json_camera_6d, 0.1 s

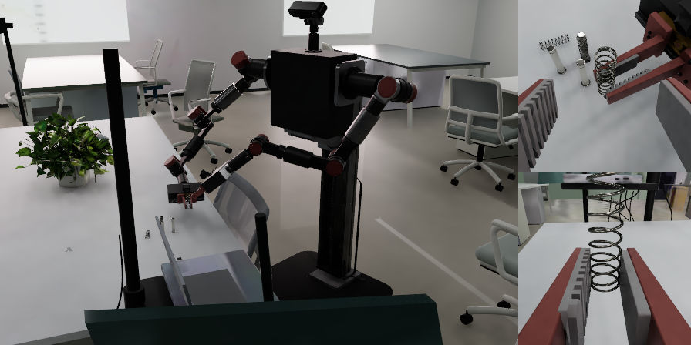R -267 123 1903, 22 38 -90, -98 7 -21, 14. L -226 75 1866, -74 54 40, 25 -33 91, 49. Base. Camera 868, 0 -94 -34
{"right": {"position": [-0.267, 0.123, 1.903], "rotation": [0.017, -0.922, -0.388, -0.975, 0.071, -0.210], "gripper": 0.014}, "left": {"position": [-0.226, 0.075, 1.866], "rotation": [-0.628, -0.771, -0.106, 0.253, -0.330, 0.909], "gripper": 0.049}, "base": [0.000, 0.000, 0.000]}

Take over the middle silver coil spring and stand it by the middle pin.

{"right": {"position": [-0.267, 0.123, 1.903], "rotation": [0.016, -0.922, -0.386, -0.975, 0.071, -0.210], "gripper": 0.007}, "left": {"position": [-0.236, 0.081, 1.872], "rotation": [-0.628, -0.771, -0.107, 0.254, -0.332, 0.908], "gripper": 0.032}, "base": [0.000, 0.000, 0.000]}
